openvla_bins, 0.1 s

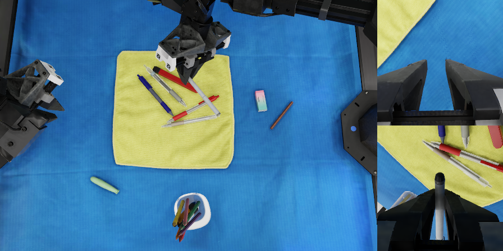R -5 -104 692, -20 60 77, 75 -42 52, 5. L -257 -25 642, 35 21 91, -69 71 10, 17. Camera 791, 2 -22 -98

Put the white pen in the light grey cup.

129 140 116 125 101 110 0 128 128 128 128 128 128 65
